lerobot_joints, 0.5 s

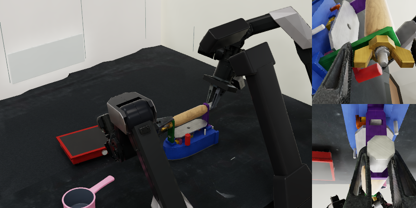R joints 34 94 -94 53 7 124, 323 -122 127, 4 44 -90, -100 7 -1, 20. L joints -16 102 -49 -47 -73 -31, 337 61 120, -6 -100 0, -44 2 90, 56. Camera -491 881 843, 64 -60 -49, -68 -73 0
{"right_j1.pos": 34.2, "right_j2.pos": 93.9, "right_j3.pos": -93.6, "right_j4.pos": 53.0, "right_j5.pos": 7.3, "right_j6.pos": 123.6, "right_grip.pos": 21, "left_j1.pos": -16.0, "left_j2.pos": 101.9, "left_j3.pos": -49.2, "left_j4.pos": -46.6, "left_j5.pos": -73.5, "left_j6.pos": -30.9, "left_grip.pos": 59}

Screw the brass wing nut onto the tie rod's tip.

{"right_j1.pos": 34.2, "right_j2.pos": 93.9, "right_j3.pos": -93.6, "right_j4.pos": 53.0, "right_j5.pos": 7.3, "right_j6.pos": 123.6, "right_grip.pos": 10, "left_j1.pos": -16.0, "left_j2.pos": 101.9, "left_j3.pos": -49.0, "left_j4.pos": -47.8, "left_j5.pos": -73.0, "left_j6.pos": -31.7, "left_grip.pos": 31}
